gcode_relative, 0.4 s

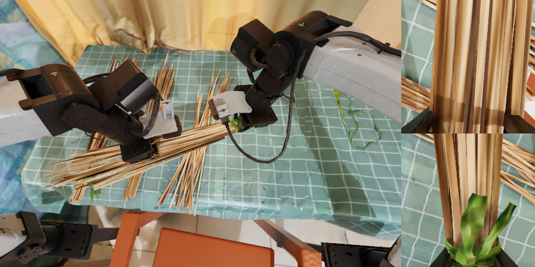R 298 -75 137, -9 26 -96, 94 34 1, 29. L 227 140 131, 9 -22 -97, -92 -39 1, 47. Camera 61 -6 564, 43 6 -90, 7 -100 -4

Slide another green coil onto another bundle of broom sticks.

T1 G91 G1 X0.4 Y-1.1 Z0.1 A0.1 B-0.1 C-0.2 S0.0
T2 G91 G1 X-0.4 Y-0.5 Z0.1 A0.0 B0.0 C0.0 S5.0
